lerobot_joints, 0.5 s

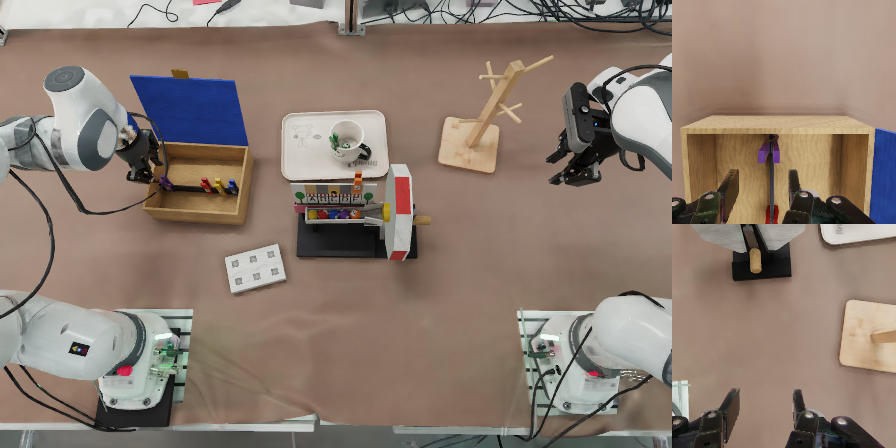R joints -7 -40 15 -151 25 110 -89, 328 -409 304, -5 22 -97, 99 -8 -7, 45. L joints -15 -7 13 -152 -1 145 -89, 416 499 129, -2 -2 -100, 100 -5 -2, 42. Camera -43 27 1046, 32 1 -95, 0 -100 -1
{"right_j1.pos": -7.3, "right_j2.pos": -40.1, "right_j3.pos": 15.3, "right_j4.pos": -151.3, "right_j5.pos": 24.7, "right_j6.pos": 110.1, "right_j7.pos": -89.1, "right_grip.pos": 53, "left_j1.pos": -15.0, "left_j2.pos": -6.8, "left_j3.pos": 12.5, "left_j4.pos": -152.0, "left_j5.pos": -1.0, "left_j6.pos": 144.9, "left_j7.pos": -89.3, "left_grip.pos": 49}

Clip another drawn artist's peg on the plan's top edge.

{"right_j1.pos": -7.3, "right_j2.pos": -40.1, "right_j3.pos": 15.3, "right_j4.pos": -151.3, "right_j5.pos": 24.7, "right_j6.pos": 110.1, "right_j7.pos": -89.1, "right_grip.pos": 53, "left_j1.pos": -14.7, "left_j2.pos": -5.1, "left_j3.pos": 12.7, "left_j4.pos": -153.2, "left_j5.pos": 0.4, "left_j6.pos": 148.8, "left_j7.pos": -88.8, "left_grip.pos": 49}
